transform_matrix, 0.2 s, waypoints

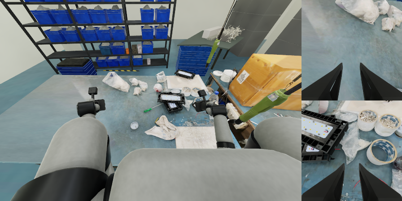R 558 -275 97, 72 19 -66, 26 -97 1, 31. L 500 399 162, 73 13 -67, 17 -99 0, 37. Base. Camera 64 61 647, 70 0 -72, 1 -100 0
right matrix: 0.638 0.261 0.725 0.558 0.180 -0.965 0.189 -0.275 0.749 0.010 -0.663 0.097; gripper: 0.031
left matrix: 0.662 0.171 0.729 0.500 0.113 -0.985 0.129 0.399 0.741 -0.003 -0.672 0.162; gripper: 0.037
base: 0.000 0.000 0.000

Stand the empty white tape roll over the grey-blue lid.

right matrix: 0.644 0.136 0.753 0.584 0.096 -0.991 0.098 -0.306 0.759 0.009 -0.651 0.094
left matrix: 0.662 0.171 0.730 0.500 0.113 -0.985 0.129 0.399 0.741 -0.003 -0.672 0.162; gripper: 0.038
